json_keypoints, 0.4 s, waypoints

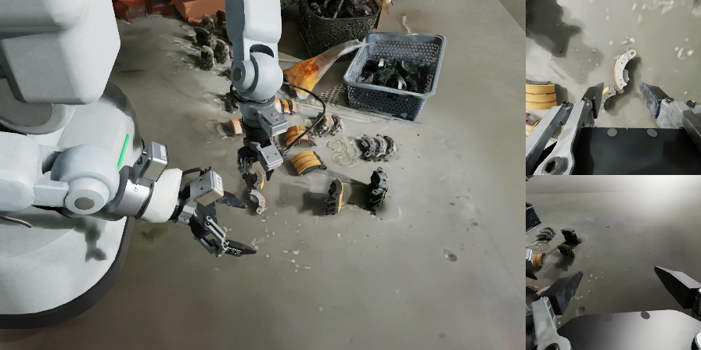R 307 -211 237, 81 12 -57, 14 -99 -1, 101. L 323 75 71, 0 0 -100, -87 -49 -1, 51. Camera 314 -770 906, 2 72 -69, 100 -2 0
{"right": {"points": [209.4, -225.8, 305.7, 298.1, -151.0, 237.6, 315.7, -271.2, 236.9]}, "left": {"points": [322.3, 74.9, 190.5, 291.7, 57.8, 70.3, 353.8, 93.0, 70.7]}}

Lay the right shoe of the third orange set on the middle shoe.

{"left": {"points": [321.3, 68.9, 142.7, 291.0, 51.9, 22.6, 352.2, 86.5, 22.8]}}
